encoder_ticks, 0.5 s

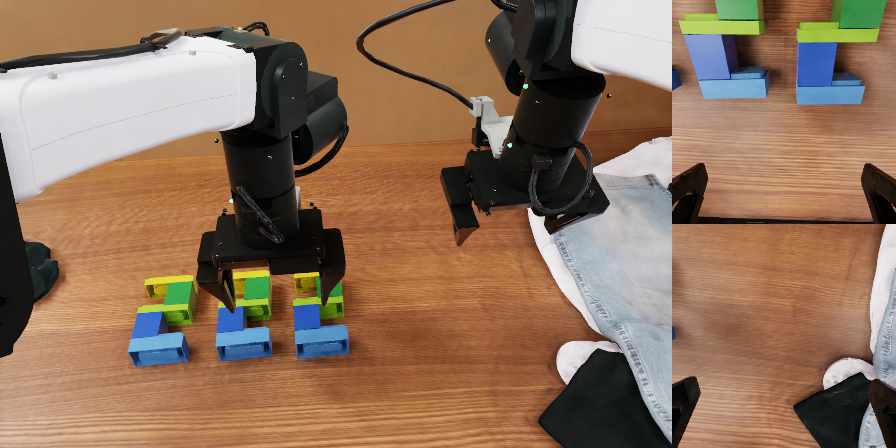R joints 3 96 83 -66 0 0, 344 -227 163, 17 1 -98, 6 -100 0, 93. L joints -36 121 106 -80 2 -37, 311 16 118, -9 1 -100, 2 -100 -1, 93. Camera -56 -36 543, 75 -3 -66, -6 -100 -3
2087,3137,2987,1295,2046,2048,93,1639,3420,3252,1141,2073,1629,93

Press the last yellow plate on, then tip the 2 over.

done
